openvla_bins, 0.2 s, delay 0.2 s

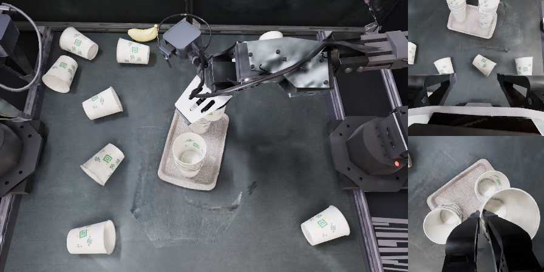R -5 -70 572, -29 8 95, 70 -67 27, 3. L -297 -64 485, 44 35 83, 4 91 -40, 63. Camera 711, 5 -40 -92

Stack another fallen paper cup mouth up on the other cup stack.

125 125 130 134 128 128 0 128 128 128 128 128 128 255
